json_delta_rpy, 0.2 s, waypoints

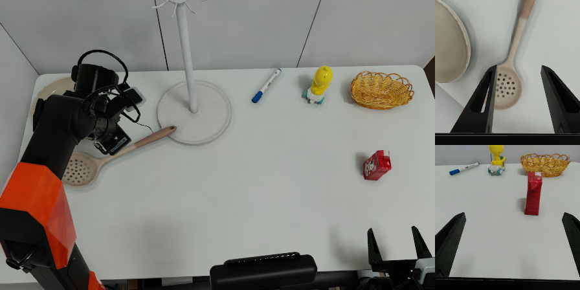R 117 -327 118, 100 2 -1, 2 -100 -4, 90. L 345 274 177, 36 -1 -93, -72 -64 -27, 41. Camera -18 58 854, 44 -2 -90, -3 -100 1

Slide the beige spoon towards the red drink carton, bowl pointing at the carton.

{"left": {"position": {"x": 21.7, "y": -9.3, "z": -25.7}, "rotation": {"roll": 2.1, "pitch": 5.3, "yaw": -3.4}, "grip": 0.44}}
